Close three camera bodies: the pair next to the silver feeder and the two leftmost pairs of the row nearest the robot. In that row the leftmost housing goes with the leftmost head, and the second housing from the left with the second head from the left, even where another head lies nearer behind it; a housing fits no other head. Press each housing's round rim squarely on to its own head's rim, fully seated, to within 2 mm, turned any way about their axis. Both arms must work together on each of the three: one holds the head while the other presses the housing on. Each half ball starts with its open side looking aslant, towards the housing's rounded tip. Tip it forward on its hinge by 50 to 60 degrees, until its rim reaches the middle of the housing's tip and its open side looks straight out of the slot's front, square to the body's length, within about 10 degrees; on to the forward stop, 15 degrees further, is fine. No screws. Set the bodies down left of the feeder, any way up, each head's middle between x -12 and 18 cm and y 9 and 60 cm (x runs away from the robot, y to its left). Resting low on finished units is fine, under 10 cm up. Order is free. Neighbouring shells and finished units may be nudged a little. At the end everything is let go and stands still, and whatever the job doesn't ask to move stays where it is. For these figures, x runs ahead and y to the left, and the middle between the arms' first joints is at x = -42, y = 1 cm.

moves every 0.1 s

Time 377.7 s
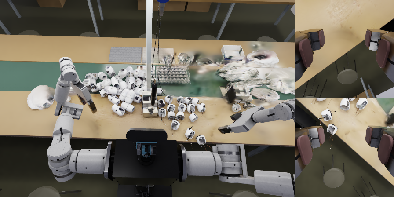C558 R629753361498595531577482561101e670671260 L397792410504600494574493434102e368751382

R496504504497503501500 L506501499501502498500
R489507506495506502500 L511503497501504496500
R479516513494514502500 L525505494501507489500e480505489
R471524520494521502500 L538507492501511484500e475509485
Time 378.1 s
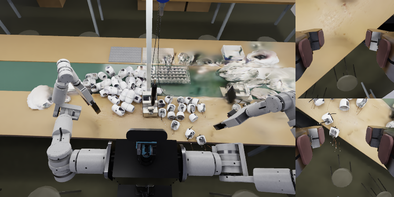C558 R624757367499597525587488548101e662660268 L406793409516599495568486428102e365754379

R465531524494525501500 L542509490501514480500
R461533527496528501500 L551510489501516477500
R461534526495529502500 L554511488502515476500
R462534526493528502500 L555511488503516475500
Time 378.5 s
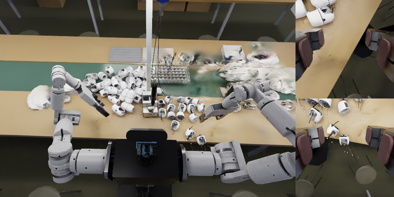C558 R607770379505598518600494508101e639642289 L428796405547588492541470414102e363767372

R462535526492528502500 L554511487505515475500
R460535528493529503500 L554511487506514475500
R460535529493529503500 L556512487509513475500
R460535529492529503500 L559512487510512476500
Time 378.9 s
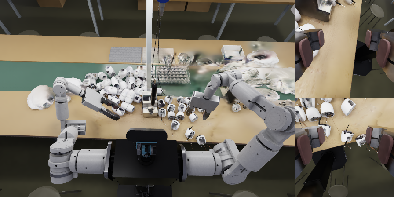C558 R591784392505600506593498464101e616638318 L452800402574566489510472405102e371787361

R459535529492529504500 L558512486510510478500
R459535529493529504500 L557512486511508479500
R459535529493529503500 L556511486509510478500
R459535529492529503500 L557511486507513478500
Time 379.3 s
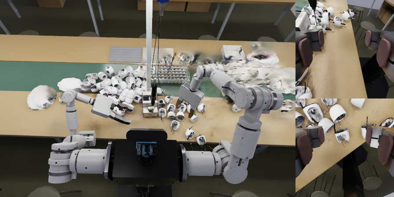C558 R574798407499600496568497427101e601648344 L476804397590541485489489401102e386802348

R460534528493529504500 L552510488506513480500
R461534527493528504500 L547508489505512482500
R460533528493529504500 L532505491503508488500
R459534529493530504500 L519503493501505493500
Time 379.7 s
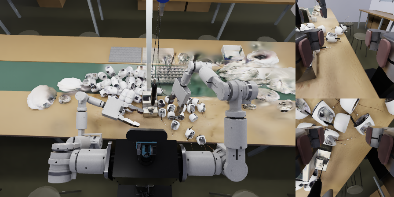C558 R557812420489599489530492405101e592665362 L493807394594522474474499403102e395805346

R463531526494526503500 L508502495501503496500
R468528523494523503500 L502501497
R477519515496516503500 L500500498
R486513508497510502500 L500500497
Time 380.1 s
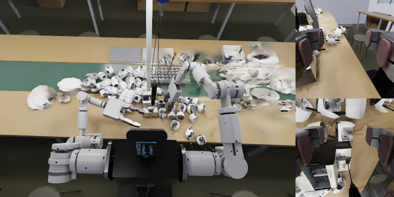C558 R545822429482597486501486401101e588679373 L494808394594520473473500404102e396805346

R493505503499505501500 L500500497
R498501500 L500500498
R499498499
hold
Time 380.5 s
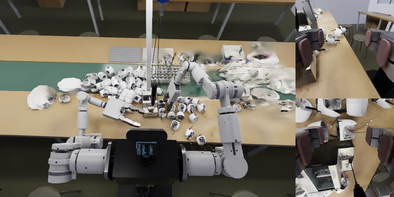C558 R545823429481597486499486401101e588680373 L494808394594520473473500404102e396805346

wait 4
R497505497
R494510495
R491519491
R489525489499499500500
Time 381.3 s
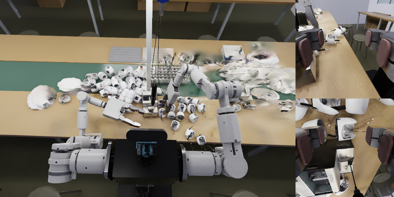C558 R542828428481597487499486401101e587681374 L494808394594520473472500404102e396805346

R491525490
R493524494
R495522495
R496522495
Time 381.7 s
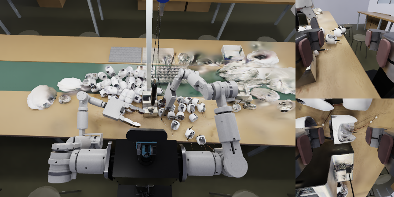C558 R539838425481597486499486401101e585685376 L494808394594520473472500404102e396805346

R497516495
R498510495e505504504
R499505491e507498501
R499501487
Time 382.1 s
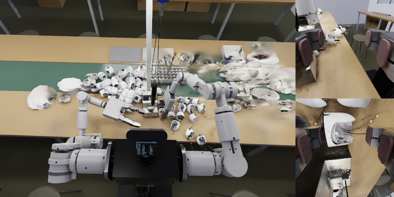C558 R538842422481597485500485401101e586686376 L494808394594520473472500404102e396805346

R499499480
R499499476
R500499471
R500499469
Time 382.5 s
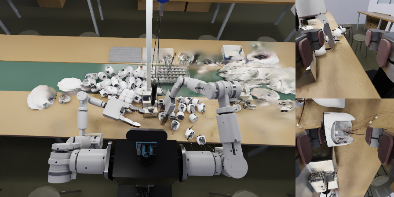C558 R538842411481597485499485401101e587679373 L494808394594520473472500404102e396805346

R500499469
R500499469
R500499474
R500499479e508490495
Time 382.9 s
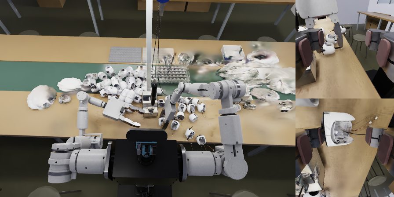C558 R538842400481597485499485401101e588673369 L494808394594520473472500404102e396805346

R500499486e507494498
R499499492
R500500497
hold
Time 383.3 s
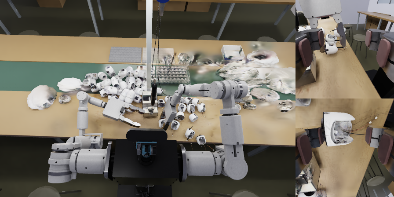C558 R538842397481597485500485401101e589672368 L494808394594520473472500404102e396805346

hold
hold
R501496501
R502492502
R503483506
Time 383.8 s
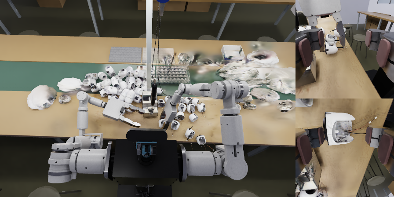C558 R538839397481597485499485401101e590670367 L494808394594520473472500404102e396805346

R505475509
R507466517
R508461522501501500500
R507466533503503500481
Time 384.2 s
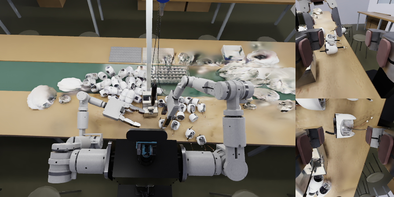C558 R541826403481597486498485401087e591666364 L494808394594520473472500404102e396805346

R506474540504504500481
R504485546506506499507
R502493551507507499500
R501498555507507500500
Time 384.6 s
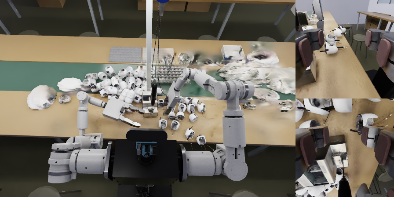C558 R543819424481598496489494401083e591666364 L494808394594520473472500404102e396805346

R501500556507508500500
R500501549506507499500
R500501542506506499500
R501501528504504500500
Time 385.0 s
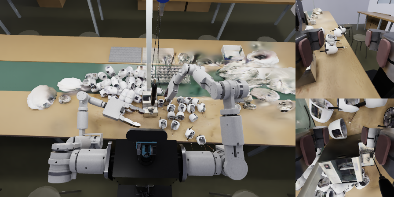C558 R543819443482598507480503402083e589671368 L494808394594520473472500404102e396805346

R501500516502502500500
R500500508
R500500503
hold
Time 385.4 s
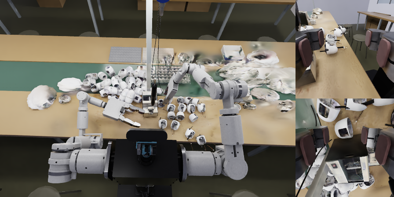C558 R543819447482598509478505403083e588673369 L494808394594520473472500404102e396805346

hold
R499507500
R498512501
R497522502
R496531503
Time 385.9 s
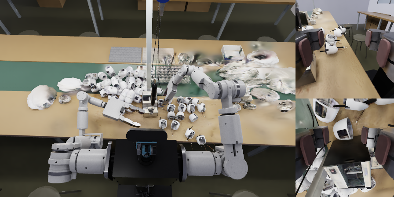C558 R542826447482598509478504403083e588676371 L494808394594520473472500404102e396805346

R496531502
R496526501
R496521501
R497519501
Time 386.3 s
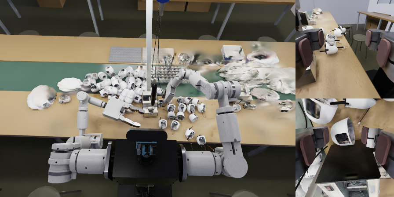C558 R541836448482598508478504403083e587683375 L494808394594520473472500404102e396805346

R497519501
R496519501
R497514500
R498509500
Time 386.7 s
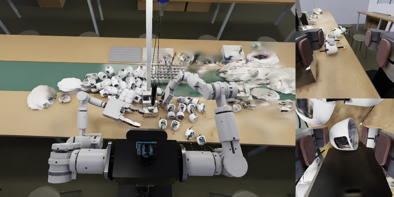C558 R539842449482598508478504403083e586687377 L494808394594520473472500404102e396805346

R499504501500500500460
R500502500500500500460e505500502
R500500500500500500460e505499501
R499499500500500500467
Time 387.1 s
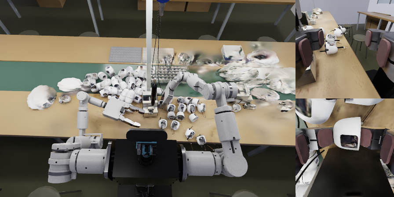C558 R539843449482598508478504403018e586688377 L494808394594520473472500404102e396805346

R500500500500500500481
R500500500500500500490
R500500500500500500491
R500500500500500500491
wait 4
R501496499
R502491498
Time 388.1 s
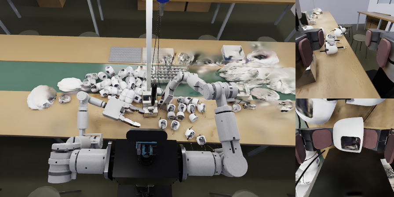C558 R539842449482598509478505403013e587686377 L494808394594520473472500404102e396805346

R504480495
R506470491
R511465484502496500491
R514464477503493500491
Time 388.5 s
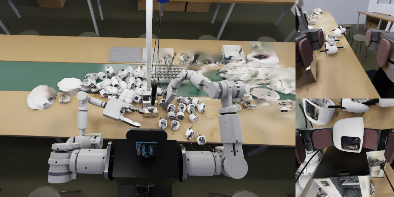C558 R543830443482598509482506402013e591675371 L494808394594520473472500404102e396805346

R518466466503489499491
R522470459503484499491
R518475454504481500491e536463470
R514479452505480500491
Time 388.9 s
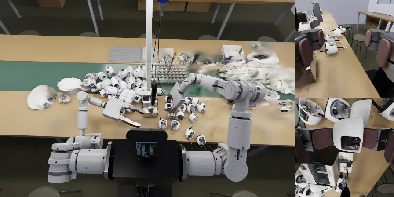C558 R551820425481598510507511401013e602659359 L494808394594520473472500404102e396805346

R505485446506476499491
R500490443506472499491
R490494444506471499491
R483495450507471500491
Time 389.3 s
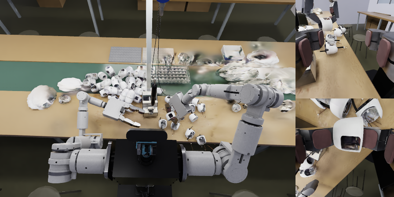C558 R550816403479597510547519414013e611651349 L494808394594520473472500404102e396805346

R471497455507470499491
R462499459507469499491
R454499469506470499491
R451498477506472499491
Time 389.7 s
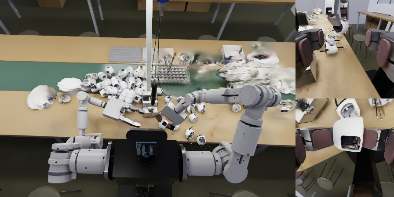C558 R533816387476597509580525445013e608649347 L494808394594520473472500404102e396805346

R450496488505476499491
R450494497504481499491
R454493506503488499491
R459493509502493499491
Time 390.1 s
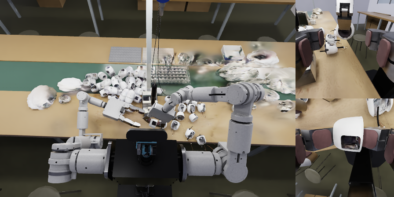C558 R513813388475596509591527467013e596651350 L494808394594520473472500404102e396805346

R465494509501496500491e479508507
R471495507e483508506
R481497505
R489498503
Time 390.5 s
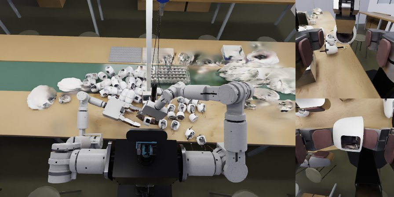C558 R503811391475596509591527470013e589654352 L494808394594520473472500404102e396805346

R495499501
hold
hold
hold
R496500501
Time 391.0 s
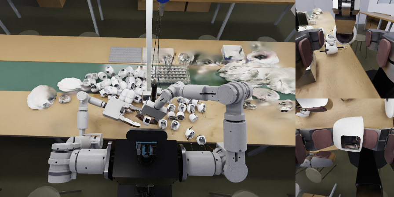C558 R502811392475596509591527470013e588654352 L494808394594520473472500404102e396805346

R493499501
R489498502
R486498504
R486499504
